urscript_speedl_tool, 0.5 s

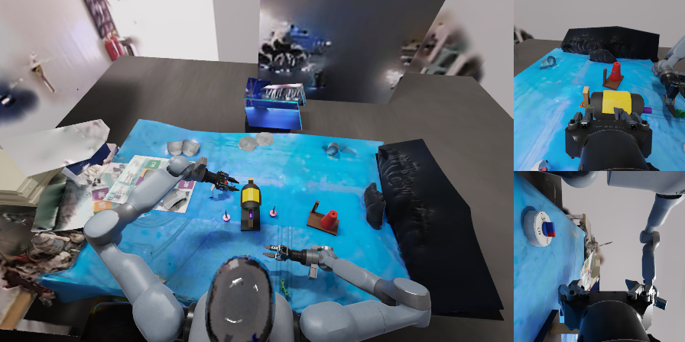R 66 1071 375, -99 0 15, 0 -100 0, 88. L -67 943 644, 81 58 7, 9 0 -100, 41. Camera 1242, 2 79 62, 100 -3 0

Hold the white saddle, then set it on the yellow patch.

speedl(in_tool([0.000, 0.000, 0.000, 0.00, 0.00, 0.00]), a=5) # right
rq_move(37) # right
speedl(in_tool([-0.098, -0.079, -0.015, 0.22, 0.10, -0.11]), a=5) # left
rq_move(157) # left
